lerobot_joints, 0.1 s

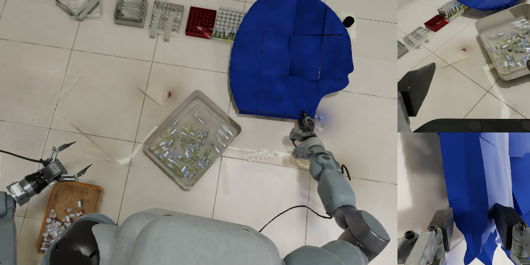R joints -41 49 -33 46 -24 10 21, 567 -371 72, 85 20 -49, 50 0 87, 40. L joints 124 -55 -73 -90 -33 -33 64, 204 441 317, 73 -56 -39, -67 -71 -22, 95. Camera 137 16 1331, 21 4 -98, 18 -98 0
{"right_j1.pos": -41.5, "right_j2.pos": 49.0, "right_j3.pos": -33.3, "right_j4.pos": 46.1, "right_j5.pos": -23.6, "right_j6.pos": 10.0, "right_j7.pos": 20.7, "right_grip.pos": 40, "left_j1.pos": 124.4, "left_j2.pos": -55.4, "left_j3.pos": -72.9, "left_j4.pos": -90.0, "left_j5.pos": -33.2, "left_j6.pos": -33.4, "left_j7.pos": 63.5, "left_grip.pos": 94}

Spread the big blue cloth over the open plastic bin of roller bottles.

{"right_j1.pos": -41.8, "right_j2.pos": 47.2, "right_j3.pos": -32.8, "right_j4.pos": 49.7, "right_j5.pos": -23.0, "right_j6.pos": 8.5, "right_j7.pos": 20.0, "right_grip.pos": 1, "left_j1.pos": 120.7, "left_j2.pos": -57.7, "left_j3.pos": -72.3, "left_j4.pos": -94.6, "left_j5.pos": -27.7, "left_j6.pos": -32.2, "left_j7.pos": 62.8, "left_grip.pos": 90}
